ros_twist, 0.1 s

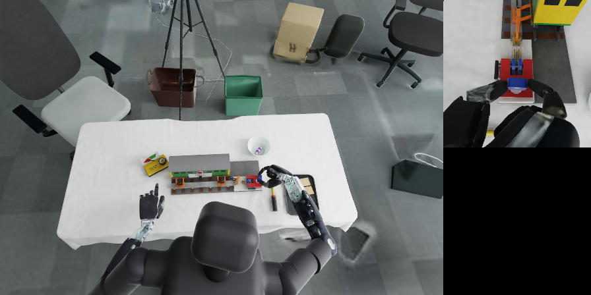R 416 -179 93, -5 66 -75, 99 13 5, 25, tips 17 17 127, 21 73 147, 6 39 86, -11 34 83, -29 33 81. L 296 264 161, 83 13 -55, 52 20 83, 55, tips -35 -3 127, -37 80 145, -11 34 85, 6 36 82, 22 39 80. Camera -10 -12 1197, 46 2 -89, 7 -100 2

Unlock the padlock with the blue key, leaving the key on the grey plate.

right_twist: {linear: {x: -0.004, y: 0.005, z: -0.028}, angular: {x: 0.00, y: 0.00, z: 0.00}}
right_gripper: {position: 0.000}
right_thumb: {thumb_x: 0.000, thumb_y: 0.000, thumb_z: 0.000}
right_index: {index_x: 0.000, index_y: 0.000, index_z: 0.000}
right_middle: {middle_x: 0.000, middle_y: 0.000, middle_z: 0.000}
right_ring: {ring_x: 0.000, ring_y: 0.000, ring_z: 0.000}
right_little: {little_x: 0.000, little_y: 0.000, little_z: 0.000}
left_twist: {linear: {x: 0.000, y: 0.000, z: 0.000}, angular: {x: 0.00, y: 0.00, z: 0.00}}
left_gripper: {position: 0.060}
left_thumb: {thumb_x: 0.000, thumb_y: 0.000, thumb_z: 0.000}
left_index: {index_x: 0.000, index_y: 0.000, index_z: 0.000}
left_middle: {middle_x: 0.000, middle_y: 0.000, middle_z: 0.000}
left_ring: {ring_x: 0.000, ring_y: 0.000, ring_z: 0.000}
left_little: {little_x: 0.000, little_y: 0.000, little_z: 0.000}
